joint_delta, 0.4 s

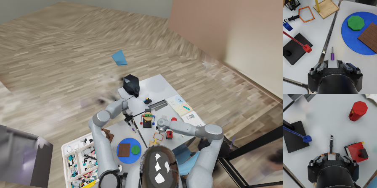R joints 25 56 -79 98 154 -2 66, 488 -114 68, 22 -7 -97, -29 -96 0, 24. L joints 144 66 -74 -55 -38 -31 62, 534 175 75, -24 -26 -94, -72 69 -1, 29. Camera -56 63 1292, 64 2 -77, 5 -100 1

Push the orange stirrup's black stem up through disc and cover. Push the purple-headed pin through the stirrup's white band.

R467496546492494498530499 L512510501514509489500499
